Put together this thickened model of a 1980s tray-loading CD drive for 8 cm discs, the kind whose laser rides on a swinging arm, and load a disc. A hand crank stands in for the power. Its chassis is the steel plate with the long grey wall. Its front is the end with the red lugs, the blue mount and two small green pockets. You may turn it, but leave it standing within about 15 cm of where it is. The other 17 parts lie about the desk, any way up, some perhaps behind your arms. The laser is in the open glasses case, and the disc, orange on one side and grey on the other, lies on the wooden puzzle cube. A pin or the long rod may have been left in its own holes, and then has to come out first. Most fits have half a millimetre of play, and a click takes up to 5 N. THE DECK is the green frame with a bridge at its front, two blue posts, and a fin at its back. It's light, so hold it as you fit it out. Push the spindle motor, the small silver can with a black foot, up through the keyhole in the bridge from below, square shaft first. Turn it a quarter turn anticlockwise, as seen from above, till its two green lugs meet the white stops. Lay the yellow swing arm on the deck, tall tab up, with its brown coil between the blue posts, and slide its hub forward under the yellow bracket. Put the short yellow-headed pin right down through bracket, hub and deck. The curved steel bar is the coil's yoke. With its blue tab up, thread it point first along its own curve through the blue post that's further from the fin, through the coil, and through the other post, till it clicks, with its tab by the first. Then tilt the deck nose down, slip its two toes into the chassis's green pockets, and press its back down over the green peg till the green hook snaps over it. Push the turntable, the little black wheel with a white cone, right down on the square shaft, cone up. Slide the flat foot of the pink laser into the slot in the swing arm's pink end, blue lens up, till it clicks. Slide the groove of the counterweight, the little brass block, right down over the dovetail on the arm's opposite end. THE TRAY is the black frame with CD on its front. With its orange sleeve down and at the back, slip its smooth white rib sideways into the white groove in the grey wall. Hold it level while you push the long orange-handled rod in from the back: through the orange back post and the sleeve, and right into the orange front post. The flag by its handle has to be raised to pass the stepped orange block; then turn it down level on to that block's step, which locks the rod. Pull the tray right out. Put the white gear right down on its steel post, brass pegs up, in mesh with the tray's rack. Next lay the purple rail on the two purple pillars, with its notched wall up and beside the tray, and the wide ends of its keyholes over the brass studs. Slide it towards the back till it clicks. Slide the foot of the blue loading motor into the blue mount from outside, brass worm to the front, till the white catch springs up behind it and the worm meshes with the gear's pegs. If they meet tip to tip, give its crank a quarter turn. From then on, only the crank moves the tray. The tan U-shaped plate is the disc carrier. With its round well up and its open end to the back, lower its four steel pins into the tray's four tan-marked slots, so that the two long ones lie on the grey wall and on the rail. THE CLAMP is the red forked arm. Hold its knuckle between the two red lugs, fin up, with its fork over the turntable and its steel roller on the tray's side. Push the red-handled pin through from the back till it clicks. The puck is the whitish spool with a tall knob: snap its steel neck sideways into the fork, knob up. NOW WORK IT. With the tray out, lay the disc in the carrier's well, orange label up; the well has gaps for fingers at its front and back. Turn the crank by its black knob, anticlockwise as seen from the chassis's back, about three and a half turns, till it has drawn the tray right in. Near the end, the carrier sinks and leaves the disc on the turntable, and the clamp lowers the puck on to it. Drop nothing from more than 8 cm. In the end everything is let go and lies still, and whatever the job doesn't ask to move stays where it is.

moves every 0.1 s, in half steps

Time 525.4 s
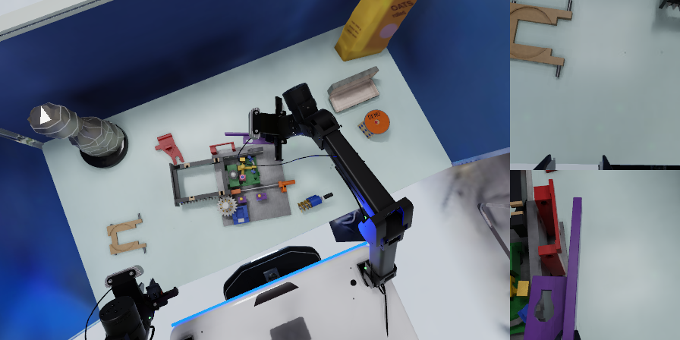C581 R501711308431572501501499600006 L434696212484588544594500535028

R484494431498488506495
R482498435500488506495
R480502430500488506495
R481506428500490506495
